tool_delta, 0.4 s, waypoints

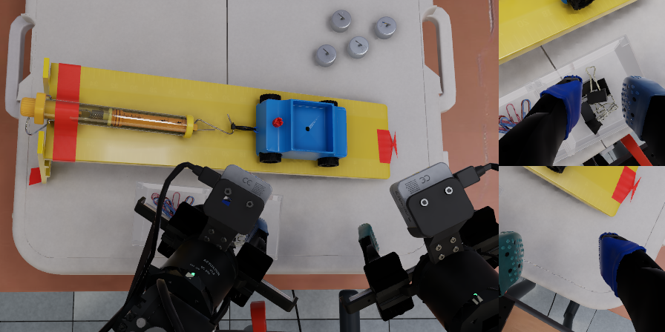R 126 512 25, -25 82 52, 90 1 43, 45. L -21 538 31, 32 81 49, 84 0 -54, 27. Camera 638, -2 99 16, 100 2 0

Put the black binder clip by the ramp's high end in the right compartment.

R500500500500500500501 L423364440498516502499
